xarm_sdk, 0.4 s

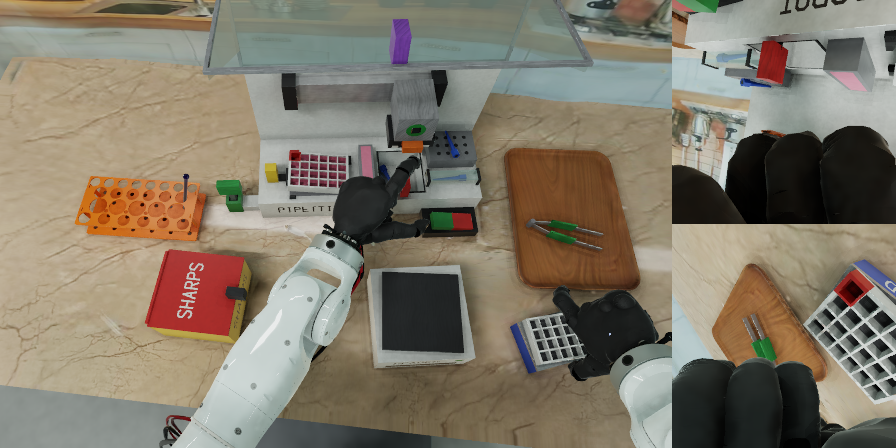R 330 -376 102, 5 -33 -94, -99 -13 -1, 89, tips -67 -88 182, -53 -211 202, -24 -119 108, -11 -113 98, 0 -120 88. L 508 -78 134, 36 -72 -59, 92 18 34, 75, tips -75 107 198, -62 197 196, -32 128 106, -16 126 95, -5 130 83. Camera 164 13 777, 41 3 -91, 9 -100 1
right.set_servo_cartesian([329.5, -376.1, 101.8, -179.6, -19.8, -82.4])
right.set_gripper_position(804)
right.move_thumb(-67.4, -87.9, 182.5)
right.move_index(-53.1, -210.6, 202.1)
right.move_middle(-24.1, -118.9, 108.3)
right.move_ring(-11.1, -113.2, 98.3)
right.move_little(-0.1, -120.2, 88.3)
left.set_servo_cartesian([508.0, -78.3, 134.4, 149.7, 47.0, 77.9])
left.set_gripper_position(705)
left.move_thumb(-75.2, 107.3, 198.5)
left.move_index(-61.6, 196.8, 196.3)
left.move_middle(-32.1, 128.0, 105.6)
left.move_ring(-15.7, 125.8, 94.9)
left.move_little(-5.2, 130.1, 83.0)

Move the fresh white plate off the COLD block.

right.set_servo_cartesian([329.7, -374.7, 89.6, -180.2, -24.4, -81.8])
right.set_gripper_position(821)
right.move_thumb(-67.1, -88.1, 182.6)
right.move_index(-52.7, -210.2, 202.3)
right.move_ring(-11.1, -113.3, 98.2)
left.set_servo_cartesian([507.3, -78.4, 132.9, 149.9, 46.9, 78.0])
left.set_gripper_position(721)
left.move_thumb(-74.7, 107.6, 198.7)
left.move_index(-60.8, 196.1, 196.6)
